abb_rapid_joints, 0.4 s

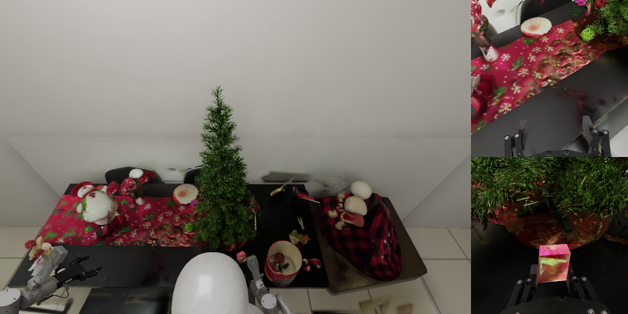R joints -33 25 -24 -126 10 20 -8, 343 -70 91, 83 39 -41, 43 -90 0, 35. L joints 81 51 -84 -97 -53 15 -69, 260 524 292, 70 -42 -57, -52 -85 -1, 71. Camera -73 -36 1238, 69 0 -72, 0 -100 0
T_ROB_R: MoveAbsJ [-32.6,24.7,-23.5,-125.8,9.9,19.5,-8.2], vmax, fine, tool0;
T_ROB_R: g_MoveTo 34.7;
T_ROB_L: MoveAbsJ [81.1,51.4,-83.7,-96.5,-52.6,14.8,-69.2], vmax, fine, tool0;
T_ROB_L: g_MoveTo 70.6;

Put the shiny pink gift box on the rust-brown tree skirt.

T_ROB_R: MoveAbsJ [-29.1,22.3,-24.8,-122.0,9.4,18.8,-8.3], vmax, fine, tool0;
T_ROB_R: g_MoveTo 0.0;
